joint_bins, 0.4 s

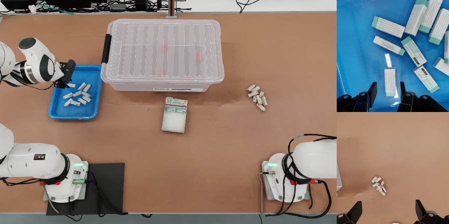R joints -6 -1 -3 -82 1 79 0, 518 -595 529, -4 0 -100, -13 -99 0, 89. L joints 0 13 6 -145 -2 160 110, 464 596 38, 2 1 -100, -98 18 -2, 42. Camera -82 21 1040, 35 1 -94, 0 -100 -1

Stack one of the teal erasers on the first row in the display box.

128 128 128 128 128 128 128 255 128 133 127 129 127 132 128 121
